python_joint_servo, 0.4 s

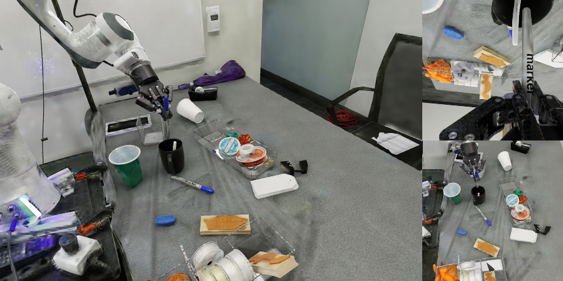R joints 38 -4 -17 -146 -57 118 133, 433 -11 223, 17 -70 -69, 97 26 -2, 13. Camera 246 -734 615, 34 75 -56, 89 -46 -7
arm.servo_j([0.660, -0.066, -0.301, -2.555, -0.988, 2.056, 2.322])
arm.gripper.move(0.013)

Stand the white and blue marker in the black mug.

arm.servo_j([0.657, 0.049, -0.300, -2.560, -1.018, 2.145, 2.416])
arm.gripper.move(0.000)
